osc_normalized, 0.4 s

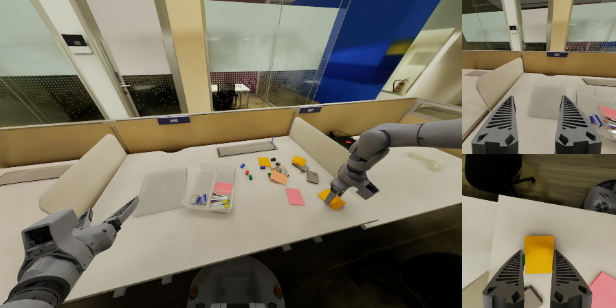R 446 -515 22, 7 -15 -99, -40 90 -17, 79. L 285 411 234, 86 32 -39, 35 -94 0, 119. Base. Camera 55 27 631, 78 0 -62, 0 -100 0

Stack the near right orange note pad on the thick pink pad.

[-0.005, -0.013, -0.006, -0.002, 0.002, -0.007, -0.25, 0.000, 0.000, 0.000, 0.000, 0.000, 0.000, -0.99, 0.000, 0.000, 0.000]
